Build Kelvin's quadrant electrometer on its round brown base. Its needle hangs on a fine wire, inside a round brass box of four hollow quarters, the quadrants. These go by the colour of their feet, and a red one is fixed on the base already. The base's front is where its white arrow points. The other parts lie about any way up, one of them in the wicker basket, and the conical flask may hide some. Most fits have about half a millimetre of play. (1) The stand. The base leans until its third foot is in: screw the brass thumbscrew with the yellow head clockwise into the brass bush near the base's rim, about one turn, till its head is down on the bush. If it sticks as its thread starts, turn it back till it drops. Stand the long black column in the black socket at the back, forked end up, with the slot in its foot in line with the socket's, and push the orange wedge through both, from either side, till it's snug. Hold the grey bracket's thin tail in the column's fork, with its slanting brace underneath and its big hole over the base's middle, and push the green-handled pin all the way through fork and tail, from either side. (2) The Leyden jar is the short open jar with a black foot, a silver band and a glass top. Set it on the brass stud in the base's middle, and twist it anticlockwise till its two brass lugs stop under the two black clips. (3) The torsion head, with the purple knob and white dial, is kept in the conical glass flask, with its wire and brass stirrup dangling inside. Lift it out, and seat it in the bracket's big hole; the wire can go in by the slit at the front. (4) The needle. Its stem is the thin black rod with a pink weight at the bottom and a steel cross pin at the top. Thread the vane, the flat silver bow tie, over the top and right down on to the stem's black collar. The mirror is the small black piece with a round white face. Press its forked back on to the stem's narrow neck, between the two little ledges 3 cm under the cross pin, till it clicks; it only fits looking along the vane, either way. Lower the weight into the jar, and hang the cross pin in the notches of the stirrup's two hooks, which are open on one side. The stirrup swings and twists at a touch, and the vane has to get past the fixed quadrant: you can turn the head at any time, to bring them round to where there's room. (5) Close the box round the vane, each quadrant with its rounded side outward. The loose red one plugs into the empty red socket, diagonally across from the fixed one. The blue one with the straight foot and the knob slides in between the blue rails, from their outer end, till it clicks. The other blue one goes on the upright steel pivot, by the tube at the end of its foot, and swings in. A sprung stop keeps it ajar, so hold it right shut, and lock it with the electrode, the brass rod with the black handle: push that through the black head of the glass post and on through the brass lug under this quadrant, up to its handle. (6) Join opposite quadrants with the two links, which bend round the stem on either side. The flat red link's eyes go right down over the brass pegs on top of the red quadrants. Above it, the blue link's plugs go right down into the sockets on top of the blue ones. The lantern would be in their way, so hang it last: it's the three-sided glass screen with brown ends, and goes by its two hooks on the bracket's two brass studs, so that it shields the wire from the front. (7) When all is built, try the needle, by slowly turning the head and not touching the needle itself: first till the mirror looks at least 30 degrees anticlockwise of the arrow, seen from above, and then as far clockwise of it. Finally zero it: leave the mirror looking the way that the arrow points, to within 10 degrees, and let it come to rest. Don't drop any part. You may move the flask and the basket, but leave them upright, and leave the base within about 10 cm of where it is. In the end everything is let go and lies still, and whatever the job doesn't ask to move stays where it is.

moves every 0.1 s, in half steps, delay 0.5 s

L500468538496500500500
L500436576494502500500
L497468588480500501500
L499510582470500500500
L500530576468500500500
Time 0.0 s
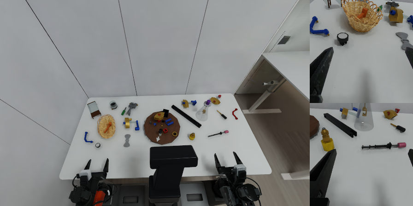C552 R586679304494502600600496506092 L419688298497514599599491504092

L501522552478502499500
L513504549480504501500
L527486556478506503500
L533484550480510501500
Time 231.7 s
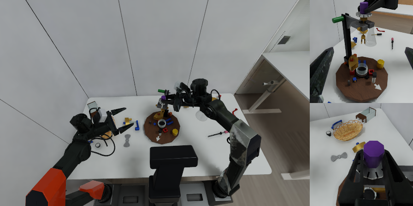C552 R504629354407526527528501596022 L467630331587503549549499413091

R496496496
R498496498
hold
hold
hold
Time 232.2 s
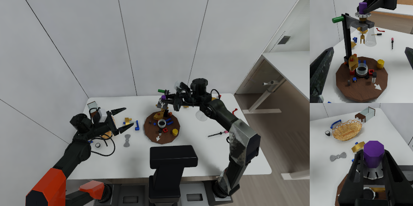C552 R504629355407526527528501596022 L467630331587503549549499413091

R498504500
R496508502
R498512500502498500490
R500514500
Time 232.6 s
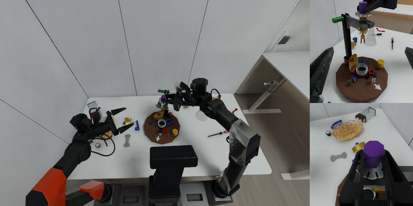C552 R504629355407526527528501596022 L467630331587503549549499413091

R500514498
R500512498
R502512498
R504512500
R502512500
R504512500
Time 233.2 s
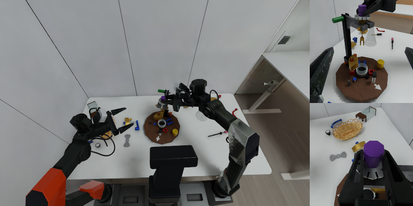C552 R503631355407526526527501596022 L467630331587503549549499413091

R504506500
R504504500
R504504500
R504504500
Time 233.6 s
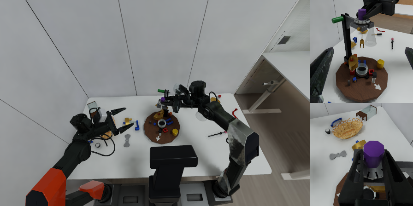C552 R503633355407526526527501596022 L467630331587503549549499413091

R502504500
R502504500
R502504500
hold
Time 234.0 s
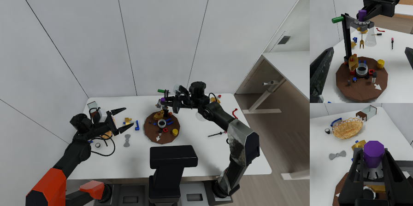C552 R503634355407525526527500596022 L467630331587503549549499413091

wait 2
R500502500500502500514
R500502500500502500512
R500502500498500500510
hold
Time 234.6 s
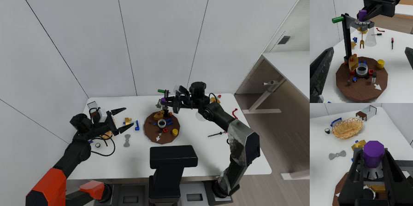C552 R503634355407525526527500596022 L467630331587503549549499413091

hold
hold
R510494499500500502500
R520490493500500504500
R531488492
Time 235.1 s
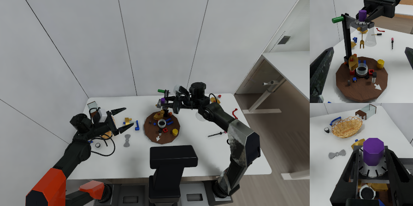C552 R503635355407526526527500596032 L467630331587503549549499413091

R531488492
R527488491
R522494493
R518494493
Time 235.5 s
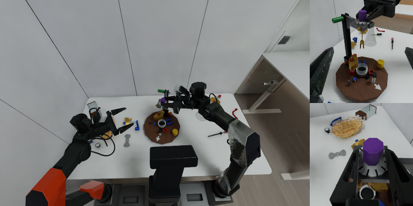C552 R504634355407525526527500596033 L467630331587503549549499413091

R518496493
R518496493
R518496495
R512496497
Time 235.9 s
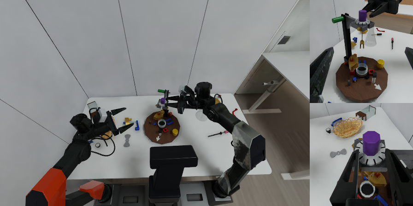C552 R509633354407524526527501596033 L467630331587503549549499413091

R506498496
hold
hold
hold
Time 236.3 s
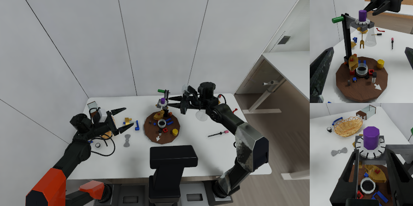C552 R512632353407524526528501596033 L467630331587503549549499413091

hold
R528516500507508488500
R554532501513516479500
R550524499509514482500
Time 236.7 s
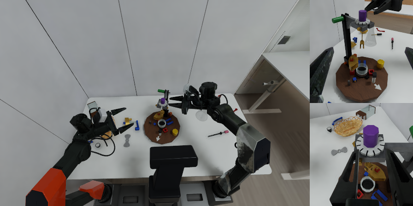C552 R513631352407524527528501596033 L467630331587503549549499413091

R552520495509512482500
R560528495511514477500
R550524497507514480500
R552520495507512480500
R560528495509512474500
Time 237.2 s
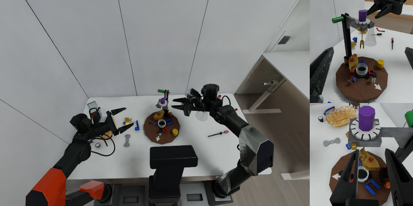C552 R518636353411531532532494595033 L467630331587503549549499413091

R552526497505510478500
R552524497503508478500
R560530497506508472500
R550524501503508478500
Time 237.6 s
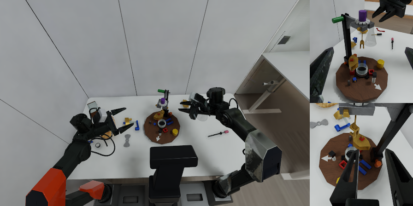C552 R528642352419541541537483591033 L467630331587503549549499413091

R552524499501508478500
R562532497502506472500
R552526499501506478500
R554528501499504476500
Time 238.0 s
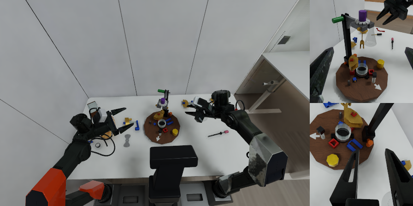C552 R538648351429552547538472588033 L467630331587503549549499413091

R560536499498502470500
R552530501495504478500
R554530503495502478500
R564538502494500472500
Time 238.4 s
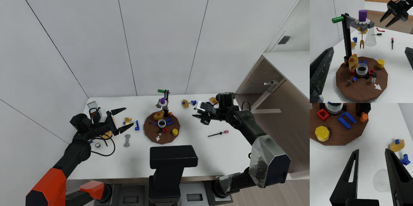C552 R548654351440563550535464586033 L467630331587503549549499413091

R554534503493500478500
R554534503491500477500
R562538501489496473500
R554532501489498477500
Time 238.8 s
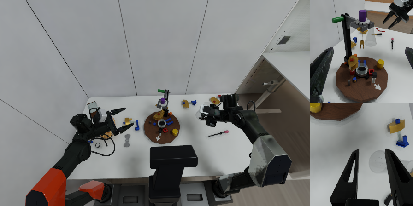C552 R558660350452572550528459587033 L467630331587503549549499413091

R556536503487498479500
R562540501485492475500
R556536501487496481500
R556536501485496483500
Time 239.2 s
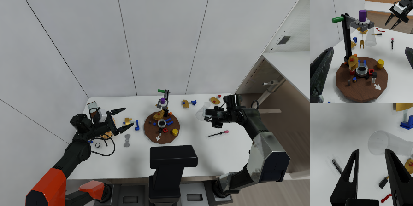C552 R569666349465582546518458589033 L467630331587503549549499413091

R564540500481492479500
R554536503483494483500
R554540503481492485500
R562542499479488483500
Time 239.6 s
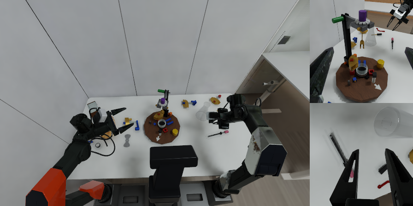C552 R580673348477589538507462592033 L467630331587503549549499413091

R554538501481492485500
R554540501479492489500
R560542499477486489500
R554538501481490489500
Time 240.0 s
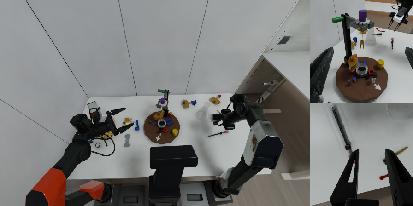C552 R590679348486595528496471596033 L467630331587503549549499413091

R546540501480494493500
R538536498482492495500
R536534500484492495500
R528530500486494497500
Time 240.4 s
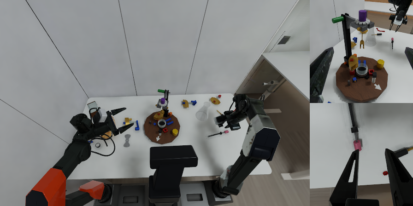C552 R600685347494599516484484597033 L467630331587503549549499413091

R516528501492498498500
R508526500
R504522500
R502520498
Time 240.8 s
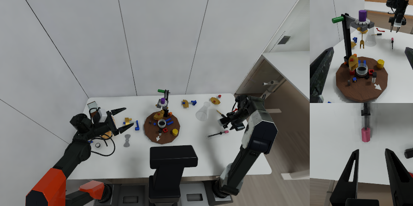C552 R609690346499600505476495597033 L467630331587503549549499413091

R502520500
R502518498
R502516500
R502510500
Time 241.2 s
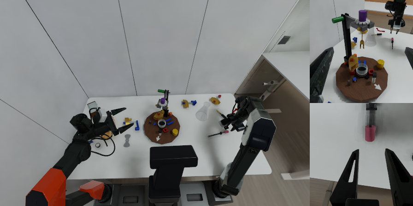C552 R611694346500600501475499597033 L467630331587503549549499413091

R502504500
R502502500
R502504500
R502504500
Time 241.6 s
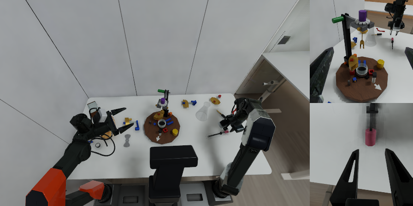C552 R611698346500600501475499597033 L467630331587503549549499413091

R502504500
hold
hold
hold
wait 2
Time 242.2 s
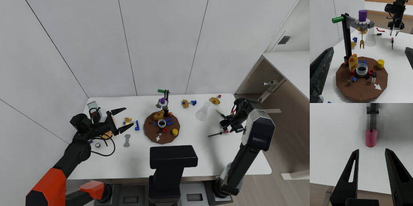C552 R612699346500600500475500597033 L467630331587503549549499413091

R498514500
R498526500500498502500
R496530498
R496524500
R496520500
R498516500
R498514500
R498514500
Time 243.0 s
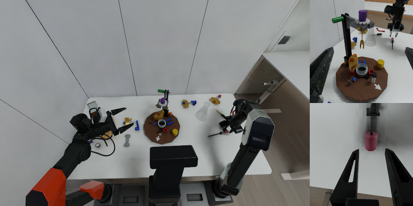C552 R612702346500600500474500597033 L467630331587503549549499413091

R498514500
R498512500
R498508500
R498504500
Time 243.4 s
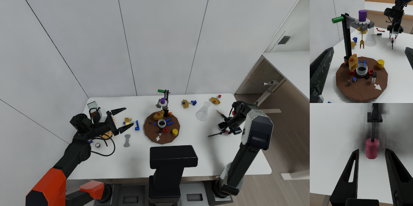C552 R612706346500600500474500597033 L467630331587503549549499413091

R498504500500500502468
R498504500498500502468
R496504498498500502481
R496504498498500502485
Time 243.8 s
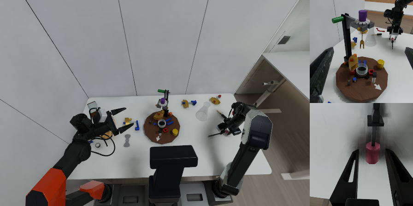C552 R612708346500600500474500597033 L467630331587503549549499413091

R498504496498500502485
R498504496498500502485
R498504496
R498504498
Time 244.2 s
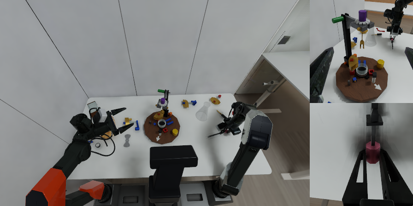C552 R612708347500600501474499597016 L467630331587503549549499413091

R498504498
R498504498
R498504498
R498504498
R498504498
R498504498
R498504498
R498504498
R498504498
R498504498
R498504498
R500486498
R500470498
R502456504
R505448514508498496490
R505462512508498496490
R505474512510500497490
R503484510508500496490
R503484510508500496490
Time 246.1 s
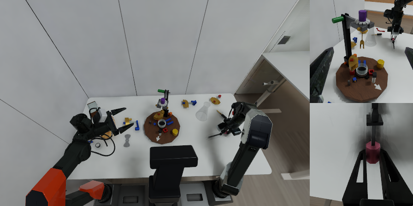C552 R611706344498600496474503597016 L467630331587503549549499413091

R504484508508500496490
R506484508508500496490
R504488508506500498490
R502492506
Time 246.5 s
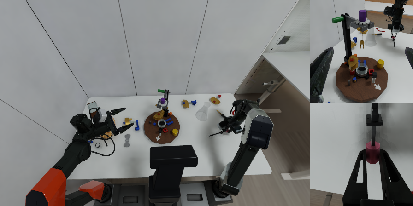C552 R611702345498600496474503597016 L467630331587503549549499413091

R502496502
hold
hold
hold
hold
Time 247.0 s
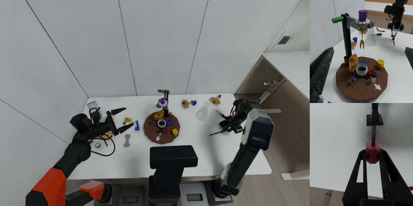C552 R611701346499600499474501597016 L467630331587503549549499413091

R472492490506506508490 L498512496488496499500
R445484481511510515490 L496524494478492499500
R437478474513512517490 L496528492476494501500
R431472474515510517490 L496530492476494501492
R429470474517512517490 L494530494474492503492
R433470476515510515490 L494524492478492503495
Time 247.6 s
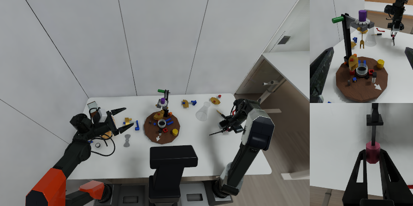C552 R611700346498600500474499597016 L467630331587503549549498413091

R433468474515510515490 L494524492478492503495
R429470474517510517490 L494528492476490503495
R431472474517508517490 L494526494478492503500
R431470474517510517490 L494526494478492503495
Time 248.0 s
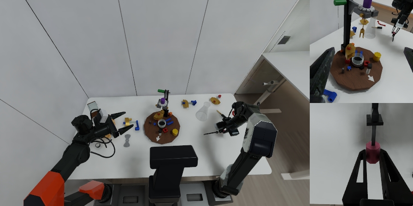C552 R600698342487599508483489598016 L466636330584512553554484418086

R429470472517510519490 L492530496476490505495
R431472472517508517490 L494528494478492505500
R431472472517508517490 L494528494478490507495
R428470470517508519490 L494532494476490507495
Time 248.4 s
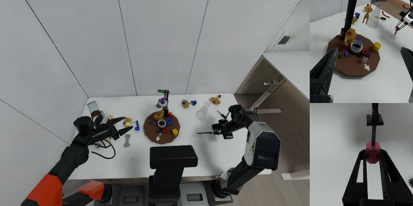C552 R587693338477595519494479598016 L464642329580523556560472425080

R434472470517506517490 L496528494478492507500
R429472472517506517490 L494532496477490509495
R425472472519508519490 L494534496475490509495
R431476472517504517490 L494532494477492509500
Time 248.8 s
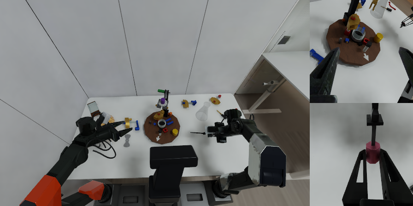C552 R575689334468590530506470595016 L462648328575535557566463435074

R427480476515502519490 L494532496479490509495
R421484482515506521490 L492536494477488511495
R427490482511502519490 L494532494479492511500
R425498484503494520490 L496532494479492511494
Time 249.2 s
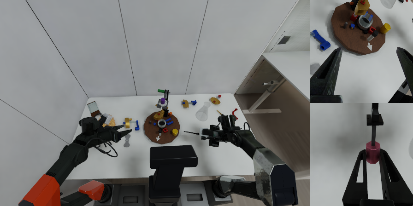C552 R563685331461582542519463591016 L461654327568547556573457447068

R420504494497492524490 L494534496479490513494
R426510500495494524490 L494534494481490513500
R428520504491494522490 L494534496481490515500
R423524508491494522490 L494536494481490515500
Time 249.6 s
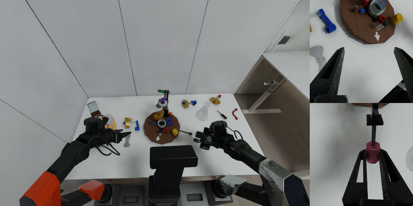C552 R550681328455572553531457585016 L459661326560560553580455459063

R425528512491496522490 L496534494481492515500
R425532510489494521490 L494536492481492517500
R423534512489494521490 L494536494483490517500
R425534512489496519490 L494536494483492517500
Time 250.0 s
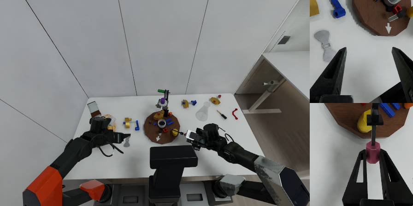C552 R537679328443562553537461585016 L457668325550571549586458472057

R454534503492496508490 L492542492481490521500
R480530497492496500490 L488550491478488527500
R492516496 L489556487478488531500
R496506496 L489556489480488533500
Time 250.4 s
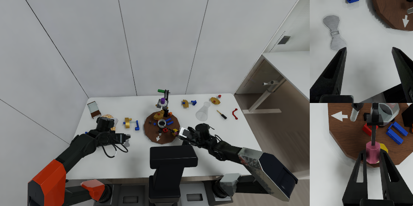C552 R523680332431552551541470586016 L455674323538582543592465484057

R496504496 L496536492487496519500
R496502496 L498532496491498516500
R496502496 L494532496493496516500
L494538496491496518500
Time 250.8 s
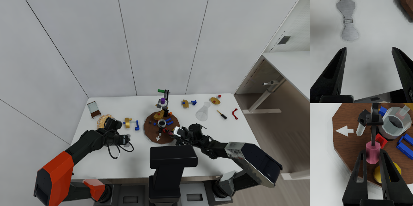C552 R516684333427549548541475588016 L452683322521591535598479496057

L498524496493498510500
L500520500
L500520502
L500520504
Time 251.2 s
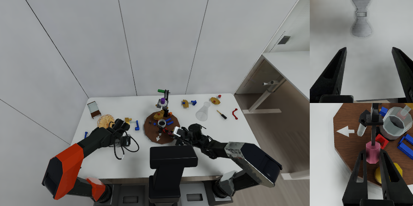C552 R516684333427549547541476588016 L450690321505596529600493503057

L500520504
L498518504
L498518502
L500516504
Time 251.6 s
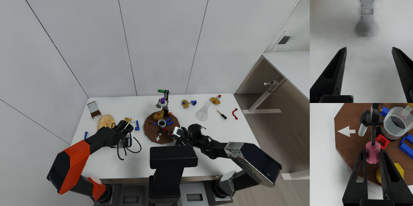C552 R515684333427549547541477588016 L449695321500597526600499504057

L500512502
L500506500
hold
hold
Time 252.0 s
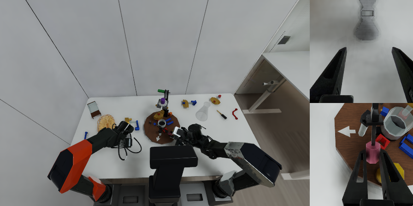C552 R515684333427549547541477588016 L449698321499596526600499504057

hold
hold
hold
L500518504
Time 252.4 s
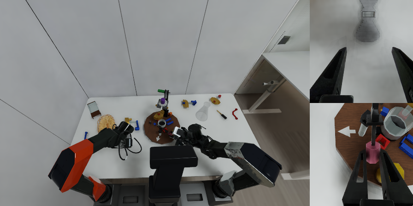C552 R515684333427549547541477588016 L449699322499597526600500504057

L500528506
L498532506
L498524504
L498520504
L498516502
L500514502
L500514502
L500516504
